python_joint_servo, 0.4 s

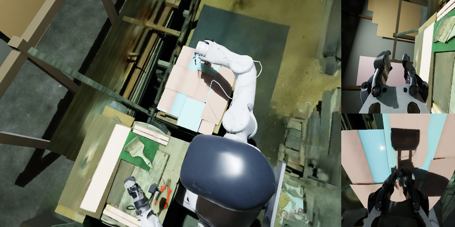R joints -33 -7 7 -56 56 50 22, 239 -754 68, -8 -32 -94, -100 2 7, 8. L joints 68 -20 -26 -112 121 35 0, 387 161 240, 73 -69 0, -12 -13 -98, 29. Camera 214 18 1296, 9 -25 -96, -93 -36 0
right.servo_j([-0.578, -0.114, 0.118, -0.974, 0.970, 0.876, 0.389])
right.gripper.move(0.008)
left.servo_j([1.183, -0.356, -0.446, -1.963, 2.119, 0.612, -0.002])
left.gripper.move(0.029)

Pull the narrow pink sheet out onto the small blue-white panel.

right.servo_j([-0.598, -0.133, 0.106, -0.954, 0.995, 0.850, 0.454])
right.gripper.move(0.000)
left.gripper.move(0.030)
